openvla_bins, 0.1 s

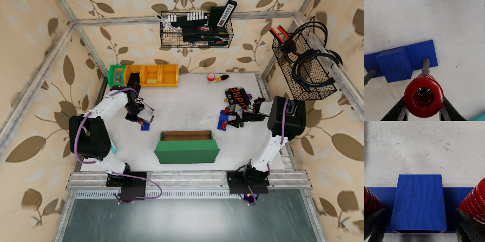R 280 -16 923, -79 6 61, 28 -84 46, 61. L -235 -10 844, 3 44 90, -27 87 -42, 28. Camera 840, -4 -48 -87

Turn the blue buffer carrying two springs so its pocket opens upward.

128 128 128 128 129 128 58 128 128 128 128 128 128 0
